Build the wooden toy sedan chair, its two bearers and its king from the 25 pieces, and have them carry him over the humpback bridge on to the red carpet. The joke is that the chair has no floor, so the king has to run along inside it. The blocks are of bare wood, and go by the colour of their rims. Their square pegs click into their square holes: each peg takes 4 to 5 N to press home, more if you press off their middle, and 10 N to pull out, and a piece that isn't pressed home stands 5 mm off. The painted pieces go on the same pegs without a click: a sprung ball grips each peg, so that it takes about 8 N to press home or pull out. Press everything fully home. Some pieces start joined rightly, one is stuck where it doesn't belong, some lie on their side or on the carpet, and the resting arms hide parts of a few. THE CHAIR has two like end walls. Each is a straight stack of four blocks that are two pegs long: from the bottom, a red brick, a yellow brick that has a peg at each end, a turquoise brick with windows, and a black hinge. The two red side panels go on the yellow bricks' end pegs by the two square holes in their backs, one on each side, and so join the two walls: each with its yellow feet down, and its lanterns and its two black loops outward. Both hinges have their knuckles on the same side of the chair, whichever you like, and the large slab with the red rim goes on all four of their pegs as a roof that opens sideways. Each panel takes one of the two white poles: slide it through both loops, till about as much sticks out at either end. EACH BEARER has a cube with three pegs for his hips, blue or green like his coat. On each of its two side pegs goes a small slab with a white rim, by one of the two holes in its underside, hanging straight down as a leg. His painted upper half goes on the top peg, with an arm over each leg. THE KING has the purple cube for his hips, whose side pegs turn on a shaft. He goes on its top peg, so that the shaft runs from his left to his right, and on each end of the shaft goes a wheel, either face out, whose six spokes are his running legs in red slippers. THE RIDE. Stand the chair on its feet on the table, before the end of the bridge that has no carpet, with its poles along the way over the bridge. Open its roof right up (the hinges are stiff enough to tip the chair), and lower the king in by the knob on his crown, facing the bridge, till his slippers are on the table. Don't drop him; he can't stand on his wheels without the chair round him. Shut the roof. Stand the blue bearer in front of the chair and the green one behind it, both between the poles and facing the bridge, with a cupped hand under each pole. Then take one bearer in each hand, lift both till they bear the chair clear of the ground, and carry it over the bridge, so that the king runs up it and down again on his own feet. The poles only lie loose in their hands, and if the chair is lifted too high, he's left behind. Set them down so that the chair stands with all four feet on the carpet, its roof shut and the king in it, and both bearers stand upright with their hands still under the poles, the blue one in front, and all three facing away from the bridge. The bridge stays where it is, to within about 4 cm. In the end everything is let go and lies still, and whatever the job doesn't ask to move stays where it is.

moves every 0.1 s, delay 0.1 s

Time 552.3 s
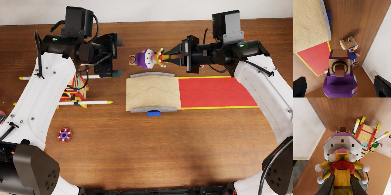C568 R512639338417550524500543410016 L480644341554575538498456590075

R500498501 L514521505499501500500
L512526503497500501500
L507527499495499501500
L504527497494499502500
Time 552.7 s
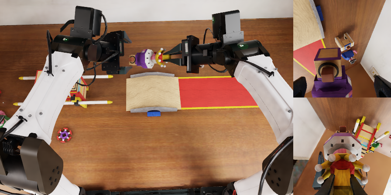C568 R512639338417550524500543410016 L485645345557572540498453588075

L502526497495499502500
L502524498496499502500
L501523496496499503500
L500522496495498503500
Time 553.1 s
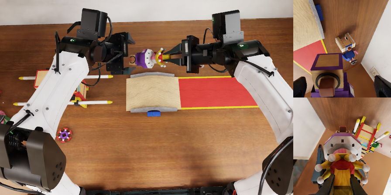C568 R512638338417550524500543410016 L487649346557572539498453588075

L500522497496498503500
L498522497496498503500
L498522496496498503500
L497522495495498503500
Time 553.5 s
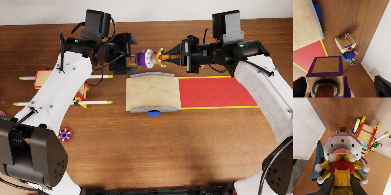C568 R512638338417550524500543410016 L489650347558572539498453588075

L496520495495498503500
L495518494496499503500
L495516494496499503500
L495516494497499503500
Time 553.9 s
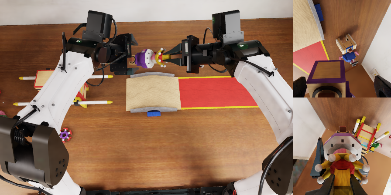C568 R512638338417550524500543410016 L489651347557572539498454589075

L495516494497499503500
L495516494496499503500
L495515494496499503500
L495515494496499503500
L495515494496499503500
L495515494496499503500
L495515494496499503500
L495514494497499503500
L495513494497499503500
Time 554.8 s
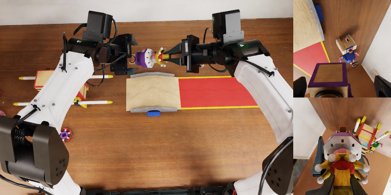C568 R512638338417550524500544410016 L489652347557573538498454589075

L496509496498499502500
L497506497
L497506497
L498506497
L498505497
L498505497
L498504497
L498504497
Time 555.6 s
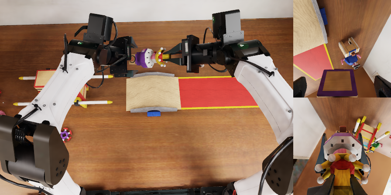C568 R512638338417550524500544410016 L489654346556574538498456590075

L498504498
L498504497
L498504497
L498504498
L498504498
L498504498
L498504498
L498504498499499501460
L498504497499499501460
L498503498499500501460
L499502498499500501463
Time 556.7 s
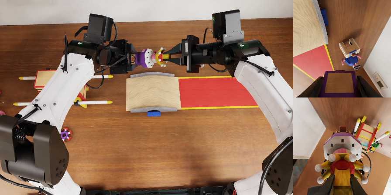C568 R512638338417550524500544410016 L489655346556574537498456590034

L499502498500500501470
L499501498500500501470
L499502498499500501470
L499502498
L499502498
L499501498
L499502498
L499501499
L499502499
L499501499
L499501498
L499501498
L499501498
L499501498
L499501499
L499501499
hold
R500500500500500500536
R500500500500500500536
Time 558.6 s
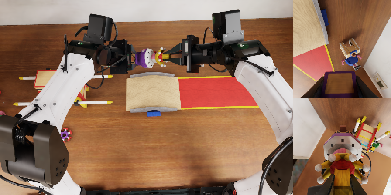C568 R512638338416549524500544410020 L489655346555575537498457590031

R500501500500500499525
R500502500 L501497501
R500503500 L501496501
R501504499 L501496501
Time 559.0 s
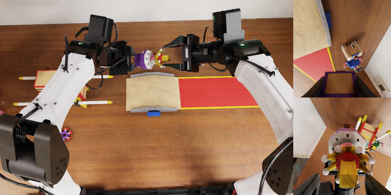C568 R511637339416549524500545410051 L488656345554576536498458591031

R501505499 L501496501
R501505499 L502496501
R501505499 L502496501
R501505499 L501496501
R501505499 L501496501
R501505499 L501496501
R501504499 L502496501
R500504500 L501496501
R500504500 L502496501
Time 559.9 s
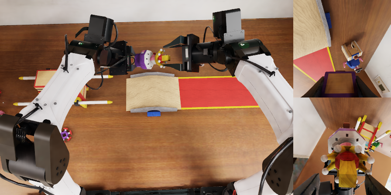C568 R511637338416549524500544410051 L488656345554576536498458591031

R500504500 L501496501
R500504500 L501496501
R500504500 L501496501
R500504500 L501496501
R500504500 L502496501
R500503500 L501496501
R500503500 L501497501
R500503499 L501497501
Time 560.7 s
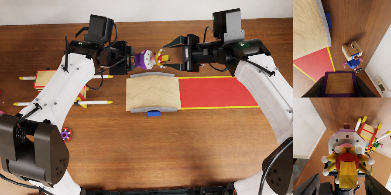C568 R512637338417550524500544410051 L488656345554576536498458591031

R499503499 L501497501
R500503499 L501497501
R504500498 L502497500
R507498497 L501497500
R514493496 L501497500
R518487495 L501497500
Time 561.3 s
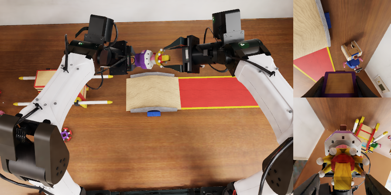C568 R512638337417551523501542409051 L488656346554576536498458591031

R523481497503500502500 L501497500
R522476497504500503500 L501497500
R520477497504499503500 L501497500
R518480496504499502500 L501497500
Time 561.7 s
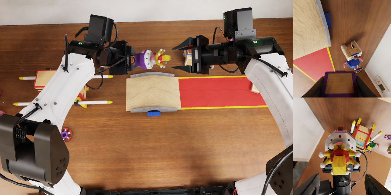C568 R519636335418552523500540409051 L488656346554576536498458591031

R512484498504499502500 L501497500
R506488500504499502500 L501497500
R502490500503499503500 L501497500
R502492500502499503500 L500498500
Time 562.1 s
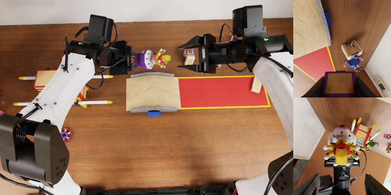C568 R522633335418552524501542409051 L488656345555576536499458591031

R502492500501499503500 L500498500
R503493500
R503493501
R503494501
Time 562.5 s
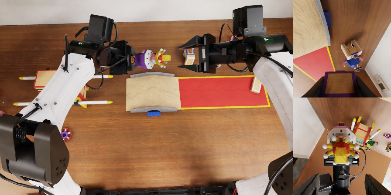C568 R522633335417551523501543410051 L488656346555575536499457590031

R503494501
R503494501
R503494501
R503494501
R503494501
R503494501
R502495501
R501497501
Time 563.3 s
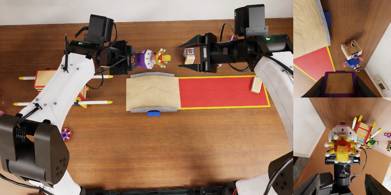C568 R522632335417550523501543410051 L488656346555575536499457590031

hold
hold
hold
hold
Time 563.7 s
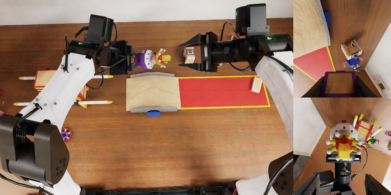C568 R522631335416549523500543410051 L488656346555575536499457590031

R505497492506498496500 L501496484
R509494484512496492500 L502493467
R509492473523493486500 L502488443
R508496465531490480500 L501485431
R507508462534488476500 L491481428
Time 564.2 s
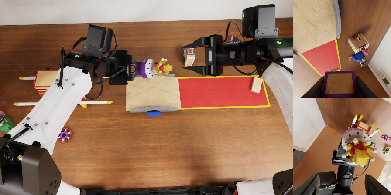C568 R525626329418551527508556418051 L489653333556574536500456590031

R506516464535487473500 L482478430498496501490
R505522466535486471500 L468477436497494503490
R508524467535486470500 L460477442498493504490
R511525469535487469500 L449480451500489506490
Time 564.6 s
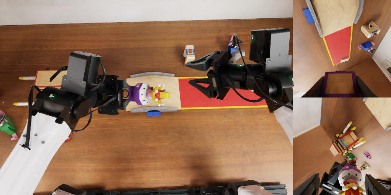C568 R527625317426556538532578447051 L484641307556574537499455589031

R513527471535487468500 L439485458501485509490
R515529474535487468500 L432492463500481514490
R517531476534488467500 L428498465500478517490
R518534478533489466500 L425503466498475520490
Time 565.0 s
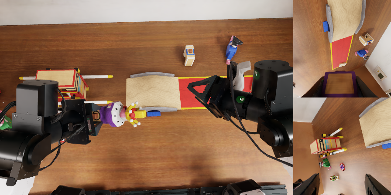C568 R530628306435557551559580486051 L465633290544577547487454588031

R519534480533490465500 L424505464497473522490
R522536484532491464500 L424513466489471523490
R524537487532492463500 L424519469483470524490
R523538491530494464500 L429534491475477518490
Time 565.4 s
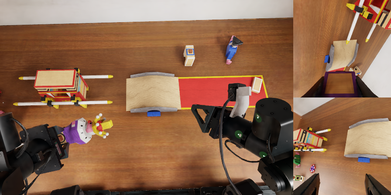C568 R535633297444552564579558522051 L443635276513584552468454583031

R522537494527495465500 L434546510470482511490
R520534497522498469500 L448563525467490503490
R518531500518499473500 L460574528468494499490
R515527502513500478500 L475578521471497498490
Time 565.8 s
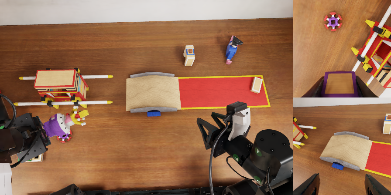C568 R540639293452544576588523542051 L426648282499596529457473586031

R512524503510501482500 L483576515475498498490
R508520503505501488500 L490569505480498499490
R505518503502502492500 L495562499483498499490
R503515504499502495500 L498548492487498500490
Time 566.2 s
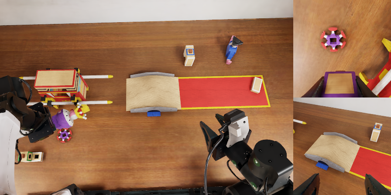C568 R543641293458540581589505544051 L420670291502599510456492589031

R502515503498502496500 L498539490490498500490
R502515503498502497500 L499528489492498501490
R502515503498502497500 L499521489492498501490
R501515503497502497500 L498516489492499501490
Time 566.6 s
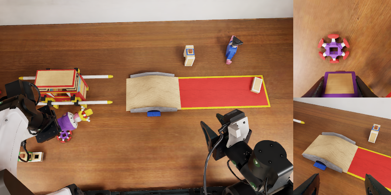C568 R543641293458540582590503544051 L420679291503600507455495589031

R501515503497502498500 L498514490493499501490
R501515503497502498500 L498512490493499501490
R501515503497502498500 L498512490493499501490
R501515503497502498500 L498511490493499501490
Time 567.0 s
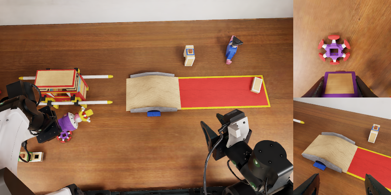C568 R543641293459540582590502544051 L420680291503600507455495589031

R501515503497502498500 L498511490493499501490
R501515503497502498500 L498511490493499501490
R501515503497502498500 L498511490493499501490
R501514502497502498500 L498511490493499501490
R501509501 L499510491494499501490
R501505501 L499506494496499501490
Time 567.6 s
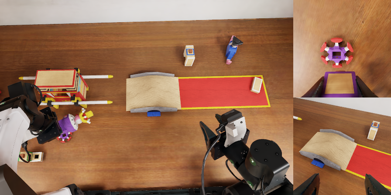C568 R544644293460542582590501543051 L420682290502600503455498589031

R500503501 L499503497
R500503501 L500502498
R500503500 L500502498
R500503500 L500501498
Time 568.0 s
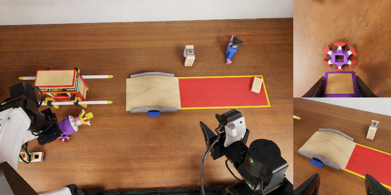C568 R544645294461542582590501543051 L420683289502600502454499589031

R500503500
R500503500
R500503500
R500503500
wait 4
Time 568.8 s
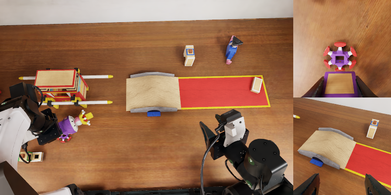C568 R544645294461543582590501543051 L420683289501600501454500589031

hold
L500501500500503499490
L501501499500506499490
L501503499500508499490
L501505499501509499490
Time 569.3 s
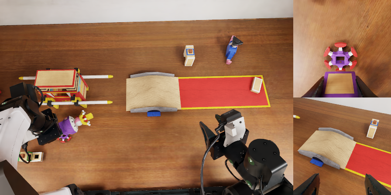C568 R544645294461543582591501542051 L420683288502600501456500590031

L500508499501507499490
L500509501501505499490
L500506501501503499490
L501506501
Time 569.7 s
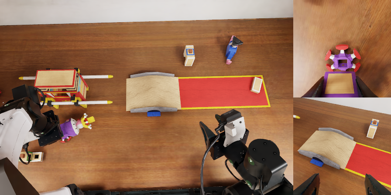C568 R544645294461543582591501542051 L420686288502600500461501592031

L500506502
L500506502
L501505501
L501504502
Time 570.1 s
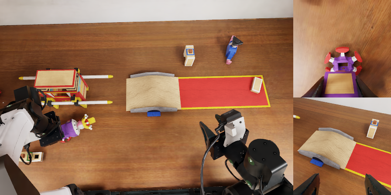C568 R544645294461543582591501542051 L420688288502600500461501592031

L500504502
L500502502
hold
hold
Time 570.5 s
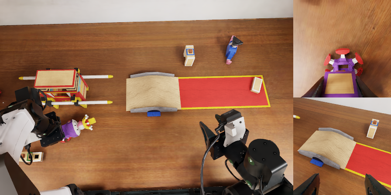C568 R544645294461543582591501542051 L420689288502600500461501592031

hold
hold
hold
hold
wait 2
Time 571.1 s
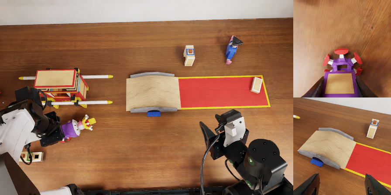C568 R544645294461543582591501542051 L420689288502600500462500593031

L499502501
L498503502501500499490
L499504501
L499504500
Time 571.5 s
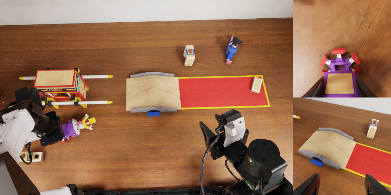C568 R544645294461543582591501542051 L420689289502600502463499593031

L500503499
L499502499
hold
hold
